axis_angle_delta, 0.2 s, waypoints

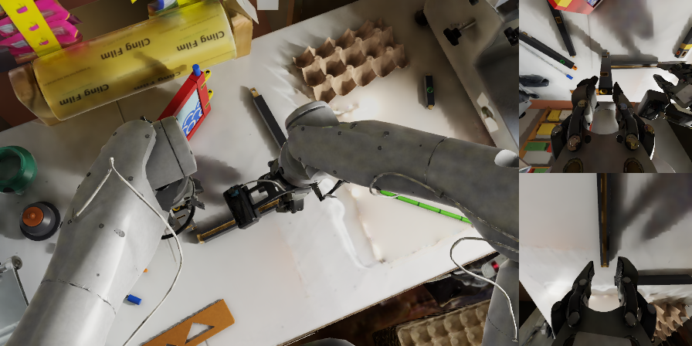R 441 -132 49, 0 26 -97, 100 5 1, 39. L 463 36 159, 0 0 -100, 4 -100 0, 24. Camera 200 2 1063, 28 -12 -95, -39 -92 0

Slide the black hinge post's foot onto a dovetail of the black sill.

right position: -0.1 0.4 -1.6; rotation: 0.09 0.85 0.52 0.3; gripper: 4.0
left gripper: 0.8
